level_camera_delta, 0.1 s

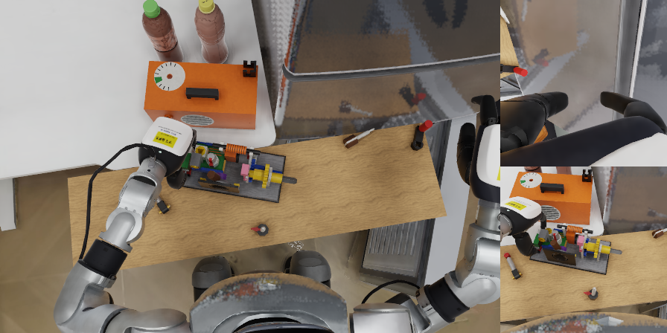R 374 610 220, 1 60 80, -4 -80 60, 37, tips -19 96 190, -19 147 198, -18 100 111, -38 101 108, -57 106 101. L -145 852 201, 18 98 -4, 20 0 98, 69, tips 10 82 196, 11 166 200, 12 102 112, 31 108 109, 49 113 101. Camera 891, 0 98 21, 100 0 0

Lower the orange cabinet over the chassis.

R500500500500500500502i500500500m500500500r500500500l500500500 L497494501501500500507t500500500i500500500m500500500r500500500
